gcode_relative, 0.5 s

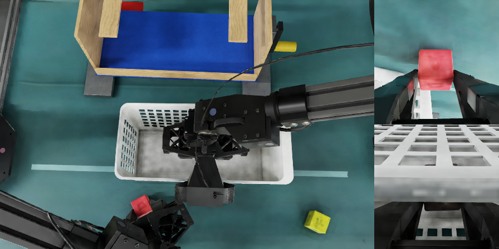R 14 -19 26, -1 -1 -100, 2 100 -1, 32. L -107 93 29, 43 24 -87, -50 87 0, 32. Camera -130 2 690, 29 2 -96, 2 -100 -1

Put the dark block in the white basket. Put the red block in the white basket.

T1 G91 G1 X0.0 Y0.7 Z-1.1 A0.0 B0.0 C0.0 S0.0
T2 G91 G1 X0.0 Y0.0 Z0.0 A0.0 B0.0 C0.0 S0.6
